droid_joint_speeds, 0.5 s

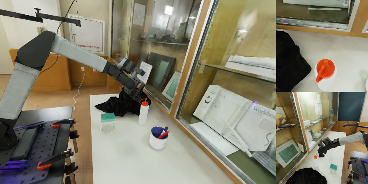R joints 6 119 95 -13 0 0, 558 61 218, 79 9 -61, 11 -99 0, 64. Camera 283 -463 527, 43 80 -41, 90 -42 13

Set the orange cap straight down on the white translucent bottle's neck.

done
